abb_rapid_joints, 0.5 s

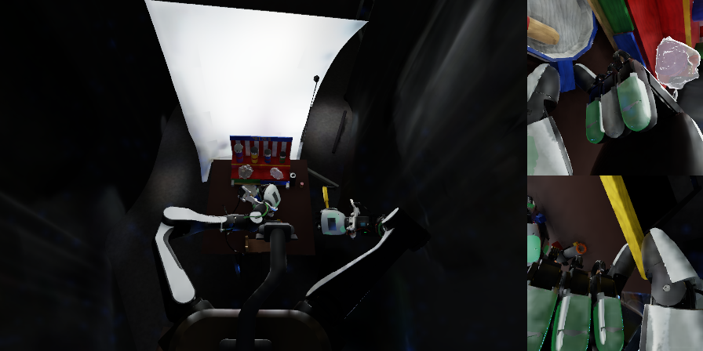R joints -80 -38 66 -45 77 -77, 342 -295 61, -12 1 -99, -6 -100 -1, 10, tips 47 89 64, 47 55 69, 21 76 6, 35 74 -11, 48 72 -25. L joints 30 -97 67 100 45 11, 477 -1 16, 22 24 -95, 75 -66 0, 14, tips 31 -91 71, 31 -49 73, 20 -73 13, 36 -71 1, 49 -73 -16. Camera -101 -20 1123, 54 0 -84, 0 -100 1
T_ROB_R: MoveAbsJ [-79.6,-38.2,65.6,-44.7,76.5,-76.9], vmax, fine, tool0;
T_ROB_R: g_MoveTo 9.7;
T_ROB_R: Set_thumb [47.4,88.9,64.5];
T_ROB_R: Set_index [46.7,54.6,69.1];
T_ROB_R: Set_middle [21.5,76.0,5.6];
T_ROB_R: Set_ring [34.6,73.5,-10.5];
T_ROB_R: Set_little [48.1,72.5,-25.0];
T_ROB_L: MoveAbsJ [29.6,-96.7,67.4,100.5,44.9,11.0], vmax, fine, tool0;
T_ROB_L: g_MoveTo 14.5;
T_ROB_L: Set_thumb [31.2,-90.5,71.1];
T_ROB_L: Set_index [31.2,-49.0,73.2];
T_ROB_L: Set_middle [19.9,-73.0,13.4];
T_ROB_L: Set_ring [35.8,-71.5,1.3];
T_ROB_L: Set_little [48.9,-72.9,-15.8];

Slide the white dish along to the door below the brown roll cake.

T_ROB_R: g_MoveTo 0.0;
T_ROB_R: Set_thumb [47.7,89.0,64.3];
T_ROB_R: Set_index [46.7,54.5,69.2];
T_ROB_L: MoveAbsJ [29.6,-96.0,67.6,100.3,45.6,10.4], vmax, fine, tool0;
T_ROB_L: g_MoveTo 35.7;
T_ROB_L: Set_thumb [30.9,-97.1,72.9];
T_ROB_L: Set_index [31.5,-43.6,75.0];
